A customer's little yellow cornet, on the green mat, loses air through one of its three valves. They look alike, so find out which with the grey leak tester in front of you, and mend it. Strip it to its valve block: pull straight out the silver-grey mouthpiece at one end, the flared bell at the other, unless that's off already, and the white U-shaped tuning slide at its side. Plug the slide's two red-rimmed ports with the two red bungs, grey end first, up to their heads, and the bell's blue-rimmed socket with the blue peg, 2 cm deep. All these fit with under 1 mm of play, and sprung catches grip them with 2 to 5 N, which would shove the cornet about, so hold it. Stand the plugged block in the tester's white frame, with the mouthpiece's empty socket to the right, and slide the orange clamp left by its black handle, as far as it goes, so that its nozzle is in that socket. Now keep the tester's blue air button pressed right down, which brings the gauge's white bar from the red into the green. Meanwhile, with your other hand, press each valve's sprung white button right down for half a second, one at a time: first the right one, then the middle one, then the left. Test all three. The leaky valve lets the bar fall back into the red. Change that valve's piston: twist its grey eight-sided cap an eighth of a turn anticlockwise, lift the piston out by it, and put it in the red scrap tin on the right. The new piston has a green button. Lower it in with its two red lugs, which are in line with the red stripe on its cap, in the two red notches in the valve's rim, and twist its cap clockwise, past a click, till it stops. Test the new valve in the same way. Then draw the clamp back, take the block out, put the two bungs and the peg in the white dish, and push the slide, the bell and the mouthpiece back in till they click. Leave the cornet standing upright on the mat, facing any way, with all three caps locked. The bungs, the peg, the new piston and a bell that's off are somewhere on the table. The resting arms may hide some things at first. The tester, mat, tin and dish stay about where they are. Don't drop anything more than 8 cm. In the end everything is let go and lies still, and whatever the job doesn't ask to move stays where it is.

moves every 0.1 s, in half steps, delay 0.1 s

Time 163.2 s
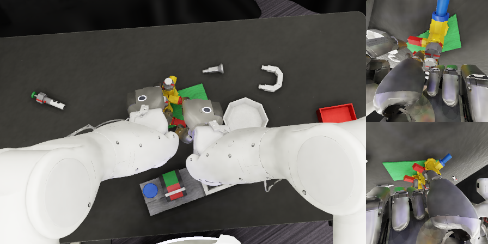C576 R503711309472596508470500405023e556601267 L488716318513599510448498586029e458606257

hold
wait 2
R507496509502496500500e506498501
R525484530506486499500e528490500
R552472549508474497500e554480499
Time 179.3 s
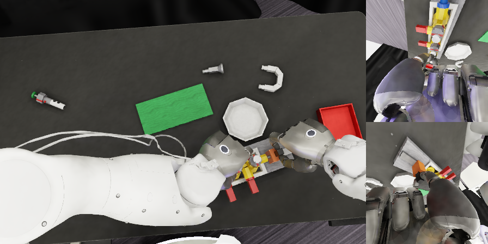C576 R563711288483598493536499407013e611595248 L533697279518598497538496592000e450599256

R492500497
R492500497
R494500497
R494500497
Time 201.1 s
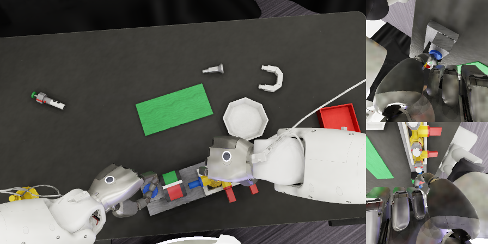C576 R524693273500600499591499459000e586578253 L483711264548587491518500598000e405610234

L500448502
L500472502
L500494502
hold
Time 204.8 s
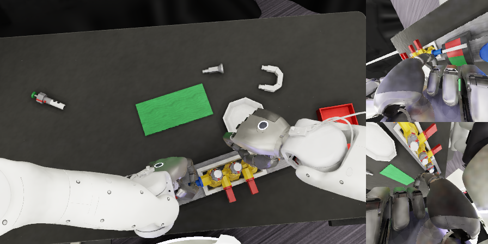C576 R534689285485598489557499418000e606585247 L509711269544586474468543585000e436604253

L497538492e498536504
L498520496e500518502
L500504500
hold
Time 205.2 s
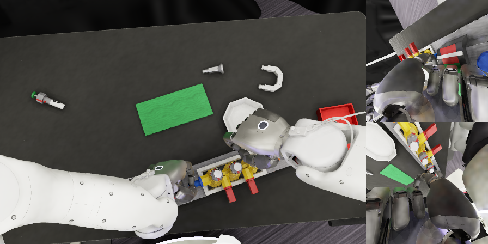C576 R534689285485598489557499418000e605585247 L508716268544586473468543585000e436609254

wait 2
R493506493500502504500e500504504
R474520478497512510500e495516514
R458532458494524518500e492528523
R456534448490530519500e492536527
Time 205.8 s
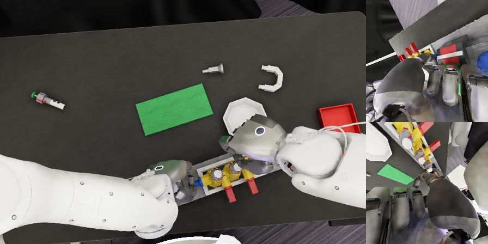C576 R529693280476597489549502413000e605588249 L508716268544586473468543585000e436609254

R468530449489530515500e492534523
R481518464491520509500e495522516
R493506485496508504500e497508506
hold
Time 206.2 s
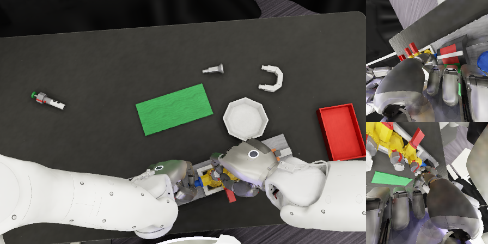C576 R524697273467594488534500406000e604593253 L508716268544586473468543585000e436609254

hold
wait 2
R498500500500500500540
R498500500500500500540
R500500500500500500522
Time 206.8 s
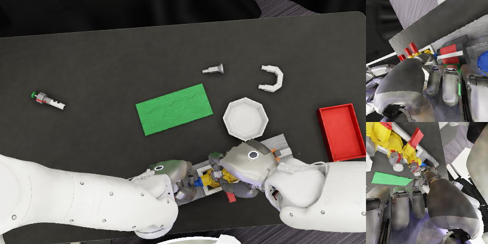C576 R524697273467594487534499406035e603593253 L508716268544586473468543585000e436609254

hold
hold
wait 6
R502520504e489512513
R503560506500498500500e471536534
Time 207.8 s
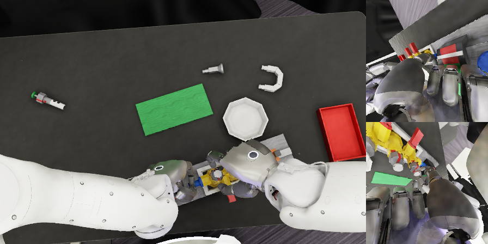C576 R524699273467594488534500406037e602594255 L508716268544586473468543585000e436609254

R502566502e469542535
R500532498e484520517
R500506500
hold
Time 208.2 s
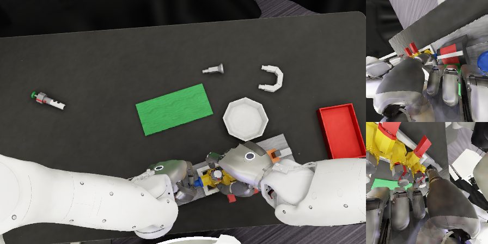C576 R525707273467594487535499406037e598599259 L508716268544586473468543585000e436609254

hold
hold
R500500500500498500461
R500500500500498500461
R500500500500500500478
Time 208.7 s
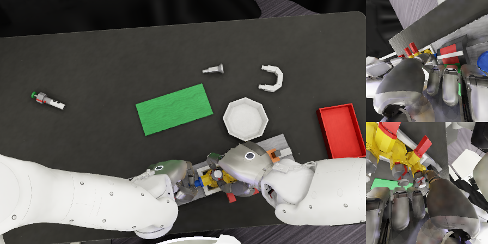C576 R525707273467594487536499407025e598599259 L508716268544586473468543585000e436609254

R500500500500500500478
R500500500500500500478
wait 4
R500500500500484500490
R500500500500468500490
R502500500500466500490
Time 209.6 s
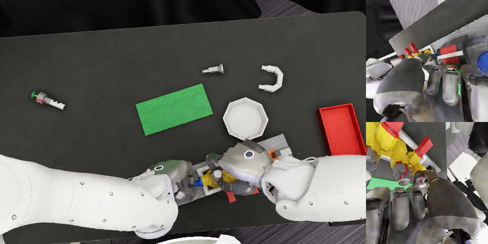C576 R524707273469594483547500412025e598599259 L508716268544586473468543585000e436609254

R500500500500466500490
R500500500500466500490
R500500500500466500490
R500500500500464500490
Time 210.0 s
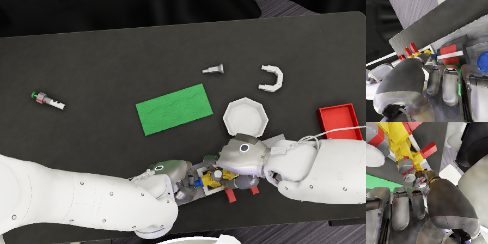C576 R525707273474594476568500427025e597598260 L508716268544586473468543585000e436609254

R500500500500464500490
R498500500500466500490
R498500500500466500490
R500500500500466500490
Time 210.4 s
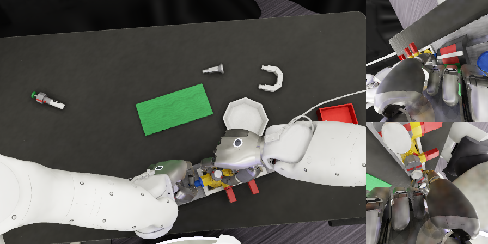C576 R525707273482594470586500448025e593599261 L508716268544586473468543585000e436609254

R500500500500466500490
R498500498500480500490
hold
hold
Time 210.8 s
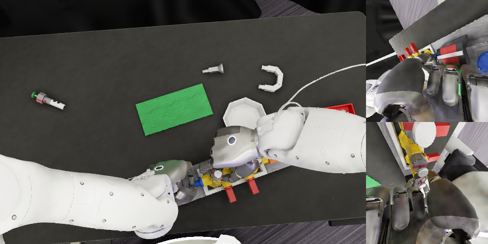C576 R525707273487594468592500462025e590600263 L508716268544586473468543585000e436609254

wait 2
R500498500500504500490
R500494500500506500490
R500494500500506500490
R500494500
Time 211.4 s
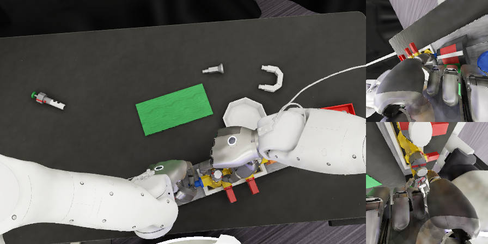C576 R525707273486594468592500460025e591600263 L508716268544586473468543585000e436609254

R500492500
R500492502
R500494502
R500494500e514502495
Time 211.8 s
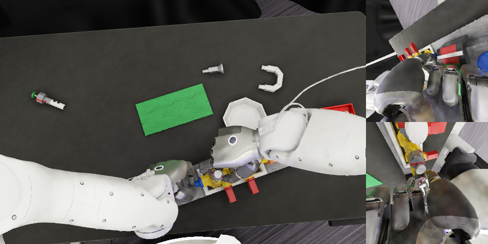C576 R524705273486594468591500459025e592599262 L508716268544586473468543585000e436609254

R500492500e517502493
R502492500
R502496500
hold
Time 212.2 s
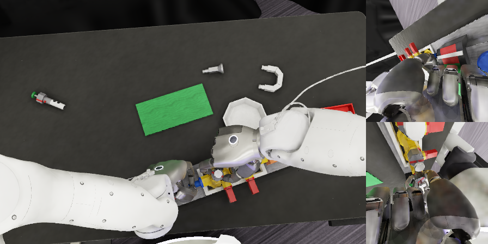C576 R524704273486594468591500459025e594598261 L508716268544586473468543585000e436609254

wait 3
R500486500
R500472500
R500468502
R500468502
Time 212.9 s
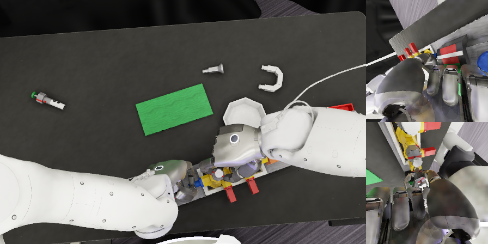C576 R525700273486594468591500459025e594596260 L508716268544586473468543585000e436609254

R500468500
R500468500
R498468502
R498466502e522492484
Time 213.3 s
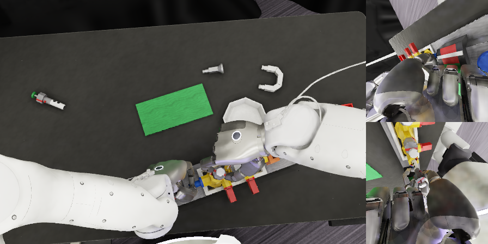C576 R525693273486594468591499459025e596592257 L508716268544586473468543585000e436609254

R500480500e519500490
hold
hold
hold
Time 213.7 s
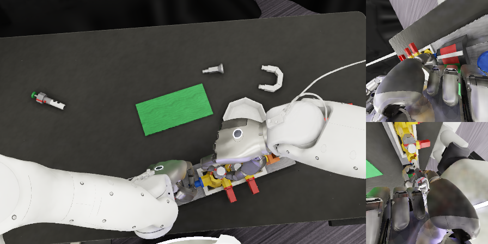C576 R525690273486594468591500458025e599591255 L508716268544586473468543585000e436607254

L500480500
L500460500
L500454502500502500538
L498454502500502500538e519438494
L498474502502500500521e524452498
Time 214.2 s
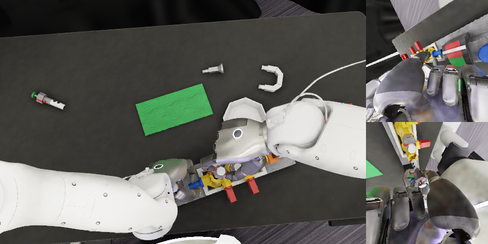C576 R525690273486594468591500458025e599591255 L508707267544585472469543585033e435602253

L502494502
hold
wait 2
R500456500
R500410500
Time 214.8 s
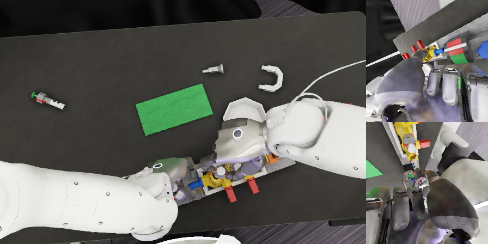C576 R525686273486594468591499458025e600588253 L508706267544586473469542585035e438597253

R500398502
R500398502
R498398502e534478455
R500400500e538490457
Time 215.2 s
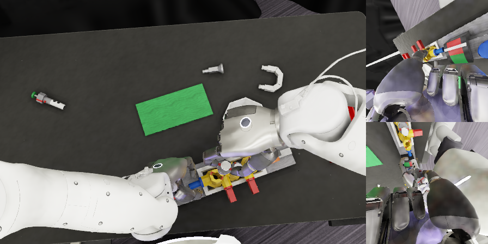C576 R524663273486594468591499458025e606580243 L508706268544586473469542585035e438597253

R500400500
R500398500
R500444500e535530489
R500490502e514516501
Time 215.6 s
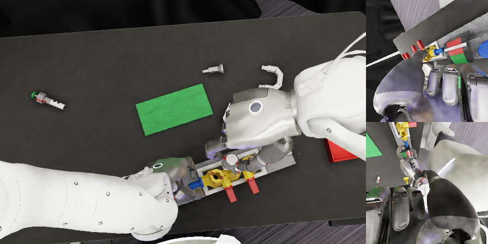C576 R525645273486594468591500459025e612580237 L508706268544586473469542585035e438597253

hold
hold
hold
R501504506498504500490e498502502
R506518529492516495490e495504510
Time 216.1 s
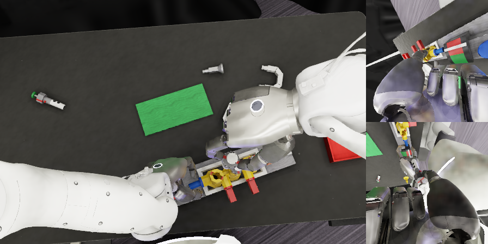C576 R525645274485594468591500458025e613582237 L508706268544586473469542585035e438597253

R513538555487532491490e488508521
R525558577483546486490e483510529
R542580590478556478490e477516536
R562602596474562472490e472524544
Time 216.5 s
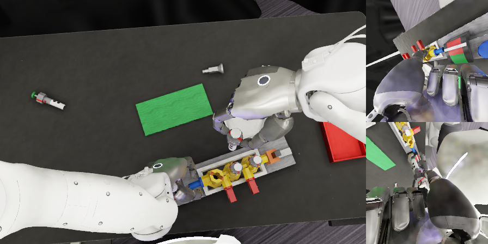C576 R530658291483590461570483430025e609585243 L508706268544586473469542585035e438597253

R584620594473566465490e468530547
R607634584474568458490e466536549
R627638565472568449490e464544549
R641632545473564445490e462550547
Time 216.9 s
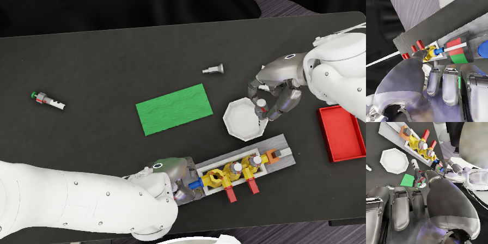C576 R554686310488586450515452414025e602592254 L508706268544586473469542585035e438597253

R645620523475556444490e462554545
R642604504475550442490e460558541
R635584492477544444490e463560535
R620562482478536448490e465558527
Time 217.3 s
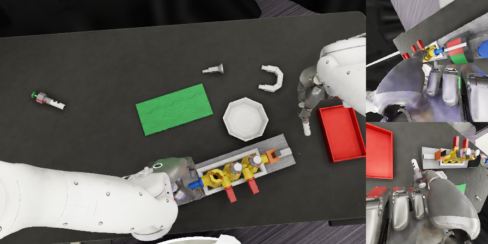C576 R586710312502577437458443429025e594604262 L508706268544586473469542585035e438597253

R600546479482528452490e468554521
R580532481486522459490e473548516
R560518483487516467490e479540512
R541510486490510477490e485528507
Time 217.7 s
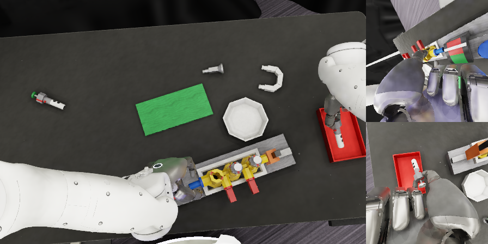C576 R605717308513567427429454446025e588614266 L508706268544586473469542585035e438597253

R523506492495504488490e492516503
R506502497e496504502
hold
hold
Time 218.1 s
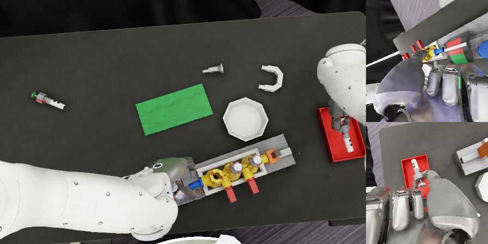C576 R608718307515564425426457448025e587618267 L508706268544586473469542585035e438597253

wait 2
R500514502e498514502
R500538502e496538502
R500542498e496542500
R500522496e498520500
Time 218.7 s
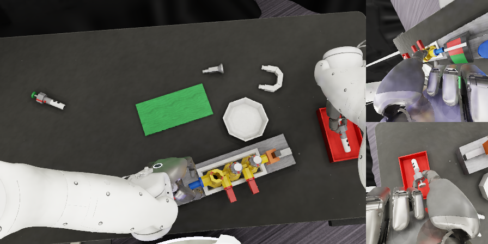C576 R608724307515564425426457448025e586622267 L508706268544586473469542585035e438597253

R498504500
hold
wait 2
R500500500500500500514
R500500500500500500512
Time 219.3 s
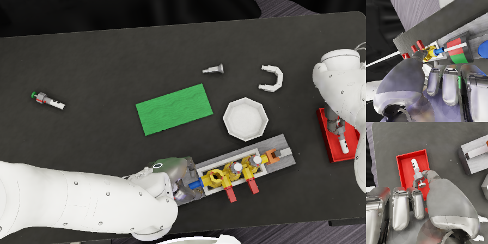C576 R608724307515564425426457448025e586623267 L508706268544586473469542585035e438597253

R500500500500500500509
hold
hold
hold
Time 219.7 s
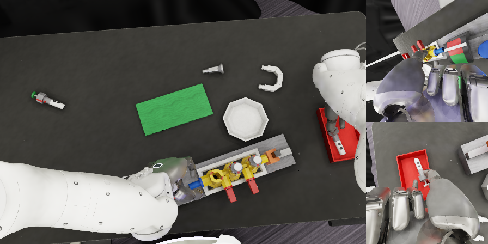C576 R608724307515564425426457448031e586622267 L508706268544586473469542585035e438597253

R500478500
R500456500
R502448500500502500505
R502448500500502500505e482448502
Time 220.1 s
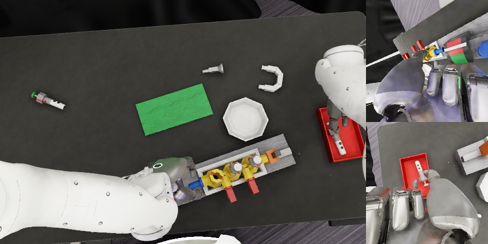C576 R607717307515564425426457449033e586617267 L508706268544586473469542585035e438597253

R502472500e478468504
R498494504
hold
hold
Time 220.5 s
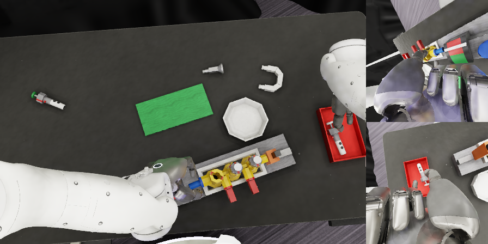C576 R608713307514564425426457449034e585612267 L508706268544586473469542585035e437598253

hold
L495502510502500498500e496502500
L484508541510502499500e492506499
L467518577520506502500e490512499
L447524604526510506500e488516499
L421528622531514511500e484520499
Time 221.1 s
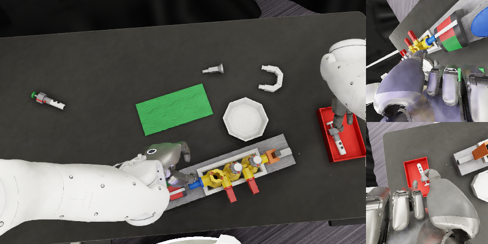C576 R608713307514564425426457449034e585612267 L503709281542589482472532591035e436600252

L394532627535520517500e480524498
L369536623534526525500e480526496
L346536611531530533500e480526496
L329532591525532538500e478526494
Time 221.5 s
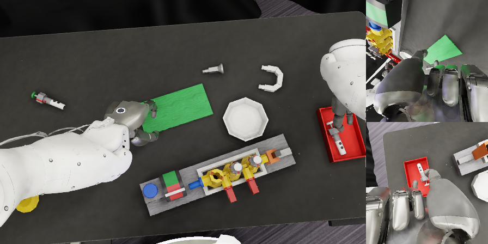C576 R608713307514564425426457449034e585612267 L473716312522598503490499599035e431605252

L317528570518534546500e478526494
L315522552510534549500e478526494
L322514535504530549500e481524492
L336508518500526546500e485520493
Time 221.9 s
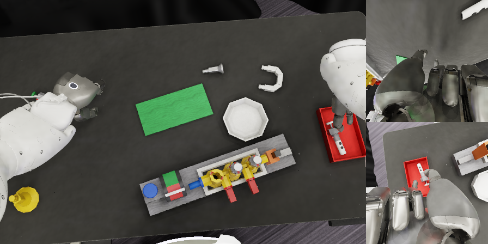C576 R608713307514564425426457449034e585612267 L433720325487598511518491598035e427611251

L361500508495520540500e488516495
L397496503493514530500e490512495
L442498501496508518500e494508497
L478500498499502506500e498502498
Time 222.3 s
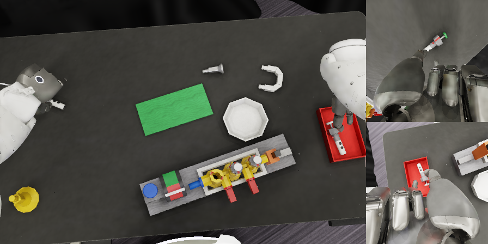C576 R608713307514564425426457449034e585612267 L411719327466593511530500595035e425613250

L496500498
hold
hold
hold
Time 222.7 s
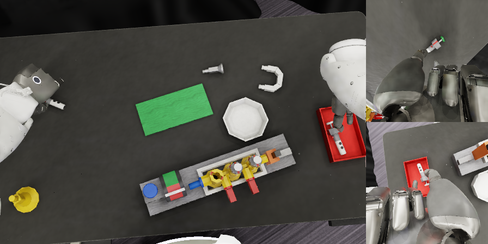C576 R608713307514564425426457449034e585612267 L410719326466593511531500595035e425615249

L488506503500502500500e498514498
L467520509500506500500e492542495
L453530506498508500500e489562491
L460526498498508500500e493550491
L484512497e496522496
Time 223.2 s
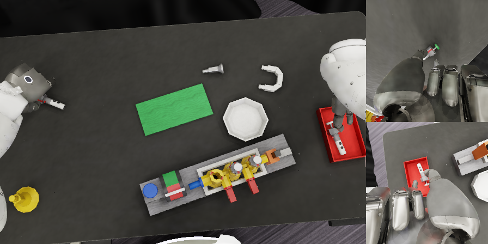C576 R608713307514564425426457449034e585612267 L403723328466593513535500594035e423622249

L498504498
hold
hold
hold
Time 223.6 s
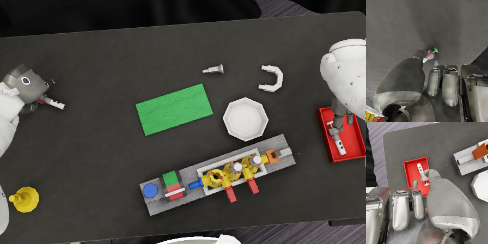C576 R608713307514564425426457449034e585612267 L402724328466593513536500593035e423626248

L500512500e502514498
L500536500e508542497
L502542498e510548495
L504522496e504522498
L502504498
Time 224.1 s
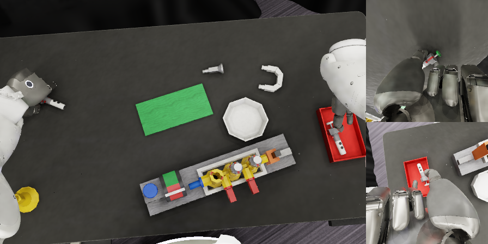C576 R608713307514564425426457449034e585612267 L402730328466593513536500593035e424631247

hold
hold
hold
L500498502500500500463
L500500502500500500463
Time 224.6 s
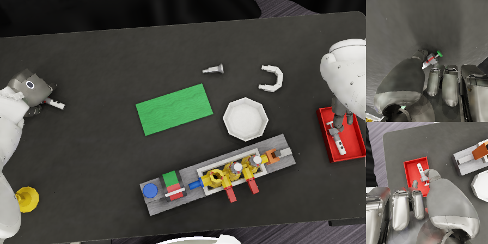C576 R608713307514564425426457449034e585612267 L402730328466593513536500593030e424631247

L500500500500500500479
L500500498500500500479
L500500500500500500479
hold
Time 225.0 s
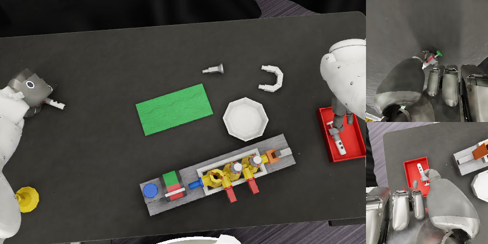C576 R608713307514564425426457449034e585612267 L402730328466593513536500593025e424630247

hold
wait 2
L500470500
L500440500
L495426506
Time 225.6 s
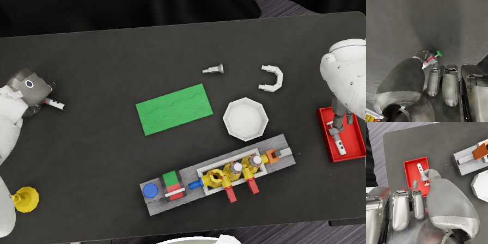C576 R608713307514564425426457449035e585612267 L402724328467593512536501593025e423625248

L496430504
L498460502
L498490500
hold
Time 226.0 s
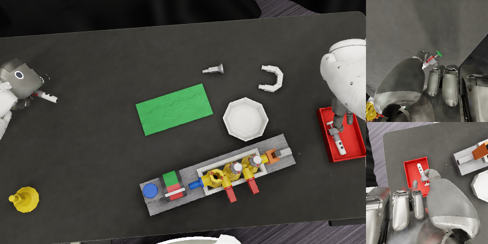C576 R608713307514564425426457449035e585612267 L402715328467593513536500593025e421615248

hold
hold
L512502505502498500490e504500502
L551508519504494496490e517500510
L604514529505490492490e534500519
